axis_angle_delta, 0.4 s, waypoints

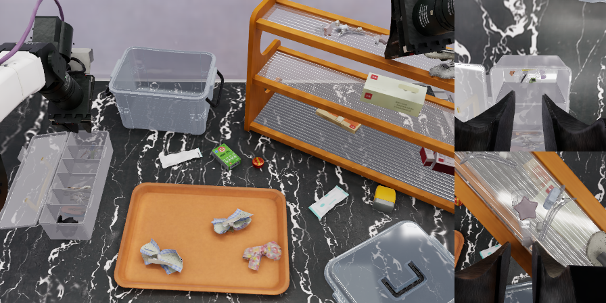R 470 -277 312, 70 21 -68, 28 -96 -1, 20. L 500 295 95, 48 -1 -88, 0 -100 1, 23. Camera -115 -3 734, 65 0 -76, 1 -100 0

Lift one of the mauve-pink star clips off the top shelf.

right position: 0.4 -0.2 -0.2; rotation: -0.23 -0.43 -0.87 0.6; gripper: 1.6
left position: 0.4 0.0 3.4; rotation: 0.08 -0.99 -0.15 3.3; gripper: 2.3
